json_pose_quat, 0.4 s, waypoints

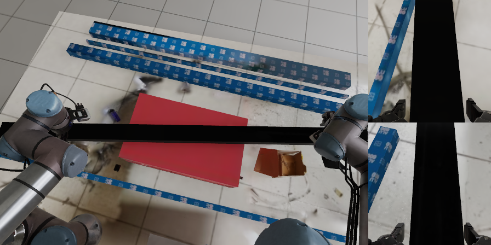R 644 -536 162, 7 -30 -95, -97 -26 1, 88. L 365 486 166, -7 30 -95, 97 25 1, 88. Camera 277 -36 938, 32 9 -94, 28 -96 0
{"right": {"position": [0.644, -0.536, 0.162], "rotation": [0.096, 0.784, -0.601, 0.121], "gripper": 0.088}, "left": {"position": [0.365, 0.486, 0.166], "rotation": [0.122, -0.602, -0.783, -0.098], "gripper": 0.088}}

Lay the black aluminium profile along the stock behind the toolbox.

{"right": {"position": [0.643, -0.536, 0.161], "gripper": 0.047}, "left": {"position": [0.365, 0.487, 0.165], "rotation": [0.125, -0.600, -0.784, -0.095], "gripper": 0.047}}
